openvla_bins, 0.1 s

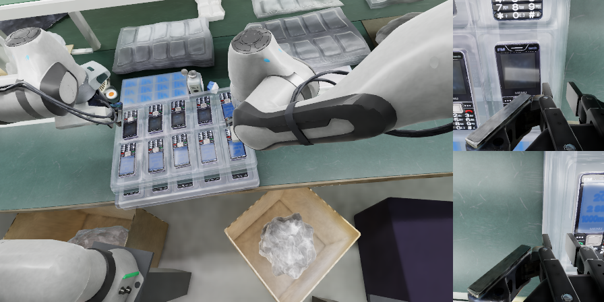R 70 -57 701, 8 39 92, -99 17 2, 24. L -376 -92 760, 7 39 92, -99 17 1, 24. Camera 705, -9 -47 -88

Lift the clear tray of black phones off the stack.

128 129 130 128 128 128 69 128 129 130 128 128 128 70
